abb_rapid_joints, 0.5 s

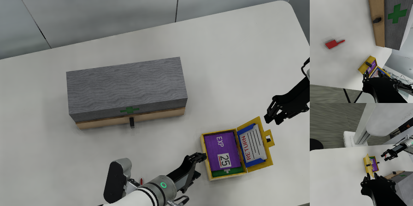R joints 57 69 -153 -31 -46 -89 -5, 328 -282 155, -22 43 -88, 20 90 39, 22. L joints -24 -111 142 103 156 47 58, 266 -89 95, 30 -65 -70, 66 -39 64, 42. Camera 164 37 900, 33 -7 -94, -22 -98 0
T_ROB_R: MoveAbsJ [57.3,68.5,-153.1,-30.8,-46.3,-89.2,-5.1], vmax, fine, tool0;
T_ROB_R: g_MoveTo 21.7;
T_ROB_L: MoveAbsJ [-24.0,-111.4,142.3,102.9,155.5,46.6,57.9], vmax, fine, tool0;
T_ROB_L: g_MoveTo 42.2;

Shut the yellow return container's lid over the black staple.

T_ROB_R: MoveAbsJ [51.2,66.8,-151.7,-29.4,-42.6,-87.6,1.0], vmax, fine, tool0;
T_ROB_R: g_MoveTo 23.4;
T_ROB_L: MoveAbsJ [-34.2,-104.6,143.2,104.0,145.9,52.0,64.0], vmax, fine, tool0;
T_ROB_L: g_MoveTo 31.9;
